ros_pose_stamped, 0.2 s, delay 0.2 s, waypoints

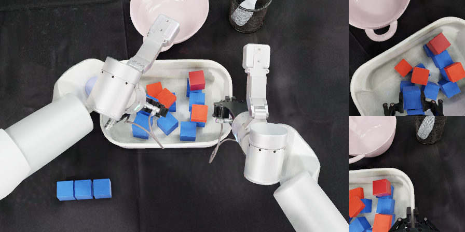R 505 -114 64, 65 8 -76, -4 -99 -14, 4. L 506 50 77, 29 -18 -94, -51 -86 1, 29. Camera 91 22 1110, 35 -2 -94, -6 -100 0
right_pose: {position: {x: 0.5047, y: -0.1138, z: 0.0641}, orientation: {x: -0.936, y: 0.044, z: -0.344, w: 0.061}}
right_gripper: {position: 0.0040}
left_pose: {position: {x: 0.5057, y: 0.0502, z: 0.0770}, orientation: {x: 0.950, y: -0.261, z: 0.165, w: 0.049}}
left_gripper: {position: 0.0293}

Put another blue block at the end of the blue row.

right_pose: {position: {x: 0.5050, y: -0.1139, z: 0.0634}, orientation: {x: -0.937, y: 0.043, z: -0.342, w: 0.059}}
right_gripper: {position: 0.0000}
left_pose: {position: {x: 0.5072, y: 0.0517, z: 0.1102}, orientation: {x: 0.950, y: -0.260, z: 0.165, w: 0.050}}
left_gripper: {position: 0.0000}
